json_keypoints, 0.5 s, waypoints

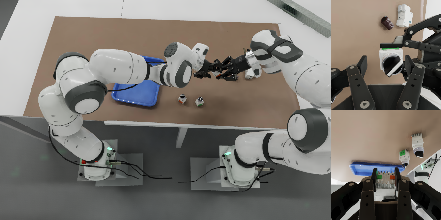R 384 -248 149, -4 71 -70, -100 -6 0, 33. L 377 -227 167, 17 -70 -70, 4 -70 71, 64. Camera -202 12 1022, 39 1 -92, 4 -100 0
{"right": {"points": [389.2, -333.5, 233.2, 410.4, -246.8, 148.8, 357.4, -250.1, 148.8]}, "left": {"points": [357.0, -143.8, 251.3, 378.6, -256.9, 197.3, 375.3, -197.6, 137.5]}}

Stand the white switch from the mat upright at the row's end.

{"right": {"points": [390.4, -332.3, 233.4, 394.7, -247.0, 148.5, 374.7, -248.3, 148.5]}, "left": {"points": [360.6, -155.2, 248.1, 381.6, -253.6, 179.1, 379.5, -222.4, 148.0]}}
